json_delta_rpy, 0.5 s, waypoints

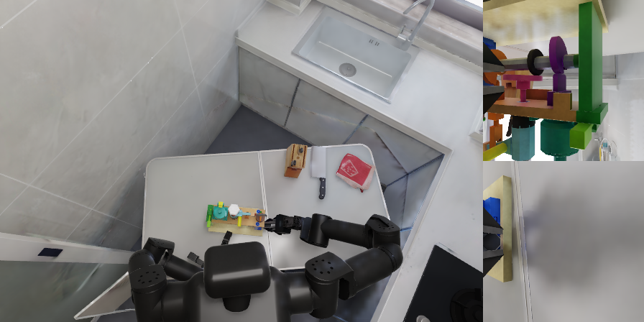R 246 -153 37, 11 65 -75, -99 17 1, 16. L 209 33 93, 89 -46 -2, 1 -3 100, 15. Camera 76 -20 1373, 35 -2 -93, -8 -100 0

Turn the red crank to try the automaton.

{"right": {"position": {"x": 43.9, "y": -8.6, "z": 12.2}, "rotation": {"roll": -0.2, "pitch": -0.1, "yaw": -0.1}, "grip": 0.09}, "left": {"rotation": {"roll": -0.1, "pitch": -0.1, "yaw": 0.0}, "grip": 0.13}}
